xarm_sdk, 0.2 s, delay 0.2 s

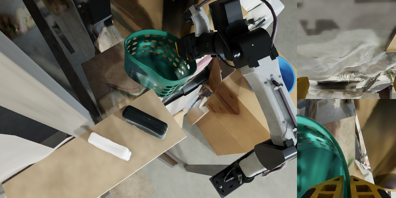R 435 -297 184, 58 36 -73, 1 -90 -44, 4. L 192 362 191, 84 2 -54, 3 -100 0, 94. Camera 204 -45 859, 21 -13 -97, -53 -85 0
right.set_servo_cartesian([435.1, -296.8, 184.4, -148.9, -31.7, -16.8])
right.set_gripper_position(39)
left.set_servo_cartesian([191.8, 361.8, 191.0, -179.6, -57.5, 1.2])
left.set_gripper_position(850)

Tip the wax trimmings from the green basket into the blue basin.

right.set_servo_cartesian([489.5, -251.7, 182.1, -159.1, -40.0, -5.1])
right.set_gripper_position(0)
left.set_servo_cartesian([191.8, 361.8, 191.0, -179.5, -57.6, 1.0])
